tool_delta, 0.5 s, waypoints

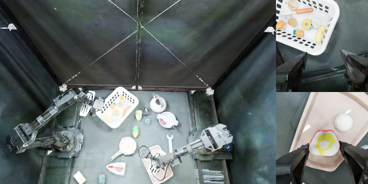R 141 1187 82, -4 100 2, 59 1 81, 52. L -230 1000 380, 34 94 0, -26 9 -96, 62. Camera 1247, 2 89 45, 100 -3 0

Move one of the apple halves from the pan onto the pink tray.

R436503508499499493493 L500500500500500500500
